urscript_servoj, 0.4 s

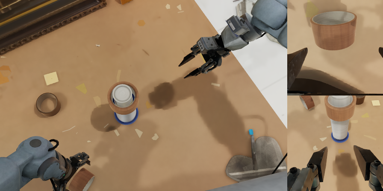R joints -11 38 -42 73 30 6 -68, 453 -146 269, -10 74 -67, 99 14 0, 42. L joints 22 -23 59 -106 -155 5 -52, 228 251 117, -15 -16 -98, 65 -76 2, 101. Camera 112 67 1190, 30 -7 -95, -24 -97 0
servoj([-0.1843, 0.6714, -0.7350, 1.2768, 0.5226, 0.1083, -1.1836]) # right
rq_move(150) # right
servoj([0.3908, -0.4061, 1.0367, -1.8544, -2.6967, 0.0803, -0.9136]) # left
rq_move(2) # left

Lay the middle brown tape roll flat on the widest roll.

servoj([0.4040, -0.3966, 1.0371, -1.8304, -2.7339, 0.0791, -0.9072]) # left
rq_move(0) # left
